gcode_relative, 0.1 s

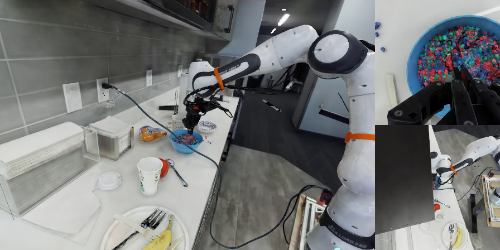R 650 -66 97, 0 -1 -100, 2 100 -1, 8. Camera 198 637 500, 51 -76 -40, -80 -60 11

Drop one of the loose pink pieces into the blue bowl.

G91 G1 X0.1 Y0.6 Z-4.9 A0.0 B0.0 C0.0 S0.0
